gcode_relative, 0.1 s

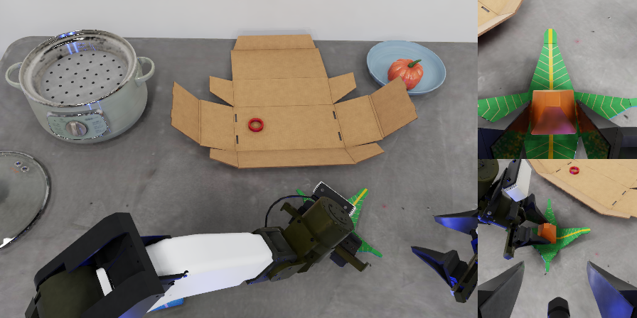R 232 -282 161, 54 54 -64, 71 -71 0, 64. L 307 -180 34, 53 -53 -66, -71 -71 1, 43. Camera 1 9 689, 57 -1 -82, -1 -100 1

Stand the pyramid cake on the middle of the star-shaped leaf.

T1 G91 G1 X0.0 Y0.0 Z0.0 A0.0 B0.0 C0.0 S64.4
T2 G91 G1 X0.4 Y-0.4 Z-5.4 A0.0 B0.0 C0.0 S0.0
